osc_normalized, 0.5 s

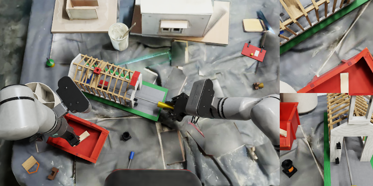R 332 -84 59, 23 64 -74, 94 -34 0, 18. L 237 205 104, 3 -4 -100, -78 -62 0, 28. Camera 108 2 853, 32 1 -95, 0 -100 -1

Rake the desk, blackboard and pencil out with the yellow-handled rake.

[0.038, 0.128, -0.003, -0.002, 0.004, 0.004, 1.00, 0.000, 0.000, 0.000, 0.000, 0.000, 0.000, 0.09]
